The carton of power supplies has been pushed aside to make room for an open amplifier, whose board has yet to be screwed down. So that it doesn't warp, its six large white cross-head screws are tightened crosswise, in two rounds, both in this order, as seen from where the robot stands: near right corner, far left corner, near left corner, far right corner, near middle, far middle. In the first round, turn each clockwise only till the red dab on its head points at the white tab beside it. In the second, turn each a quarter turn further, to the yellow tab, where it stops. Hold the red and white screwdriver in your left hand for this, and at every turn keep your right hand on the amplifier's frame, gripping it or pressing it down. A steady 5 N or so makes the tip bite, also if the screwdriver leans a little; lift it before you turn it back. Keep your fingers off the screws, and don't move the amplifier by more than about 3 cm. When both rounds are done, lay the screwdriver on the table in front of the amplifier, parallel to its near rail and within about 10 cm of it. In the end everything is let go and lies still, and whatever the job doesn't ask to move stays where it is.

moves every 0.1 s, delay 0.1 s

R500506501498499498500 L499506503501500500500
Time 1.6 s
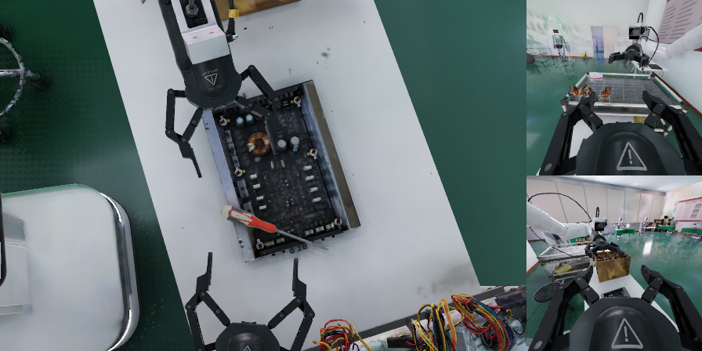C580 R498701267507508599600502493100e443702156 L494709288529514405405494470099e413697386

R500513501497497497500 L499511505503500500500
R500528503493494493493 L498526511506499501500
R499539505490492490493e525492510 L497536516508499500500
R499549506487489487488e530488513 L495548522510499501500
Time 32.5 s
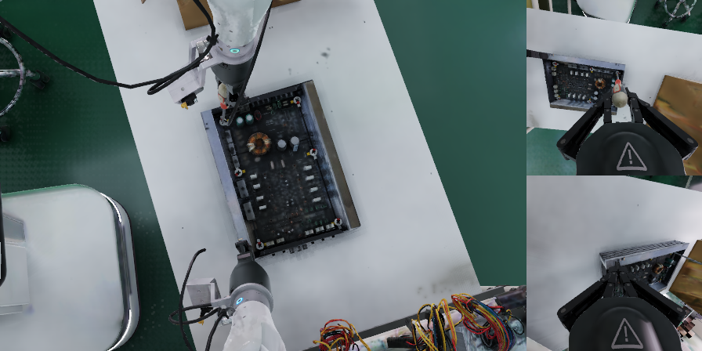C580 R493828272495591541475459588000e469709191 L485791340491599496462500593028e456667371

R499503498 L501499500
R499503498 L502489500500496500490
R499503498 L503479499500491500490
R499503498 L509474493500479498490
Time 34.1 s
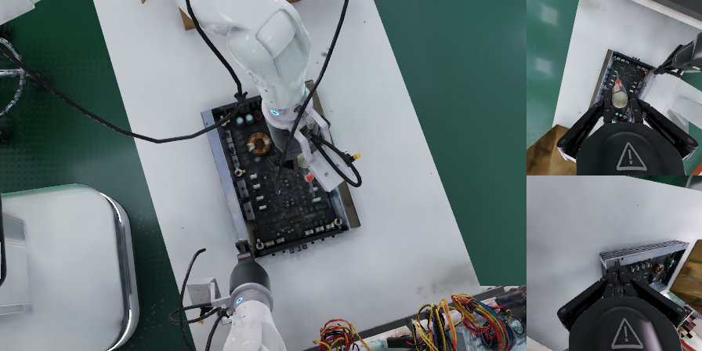C580 R493828272495591541475459588000e469709191 L522782303517597482427501432028e466664356

L517505481494481500490e505513488
L507503492498491500490
Re503496500 L503501497
Re503496500
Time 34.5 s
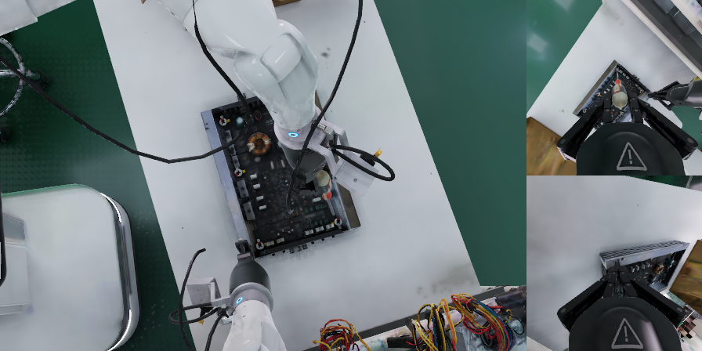C580 R493828272495591541475459588000e469709191 L528784296522596480445495416028e468668352

hold
hold
hold
L502503499
R500501500 L503507498
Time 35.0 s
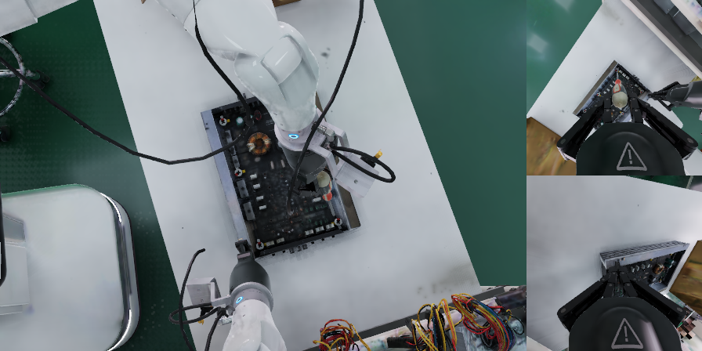C580 R493828272495591541474460588000e470708191 L528784296522596481445495416028e468668351

L504514496
R500501499 L505517495
R499501499 L504516495
R499502499 L503513495
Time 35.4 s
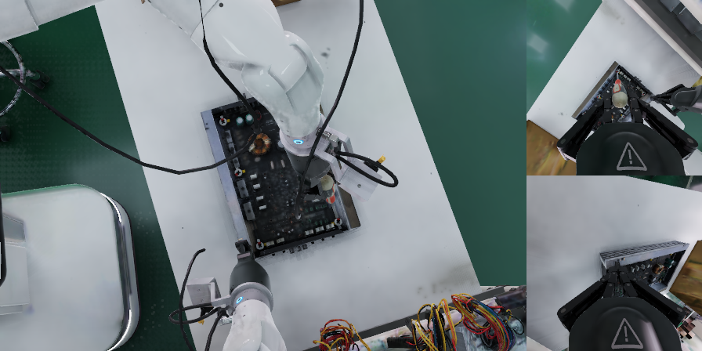C580 R493828272495591541474459588000e470708191 L530789295522596481445496416028e469671348

R499502499 L502508497
R499502499 L501504498
R499502499 L500502498
R499503499 L499502498
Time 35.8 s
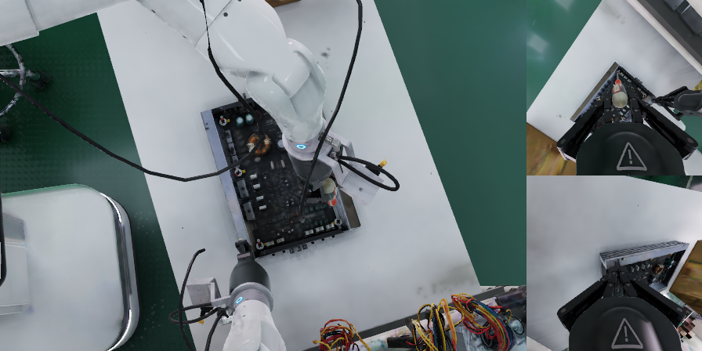C580 R493828272495591541474459588000e470708191 L531791295522596481445496416028e470673346

R499503498 L500503499
R498503498 L500504499
R498503498 L500504499
R499503498 L500504498
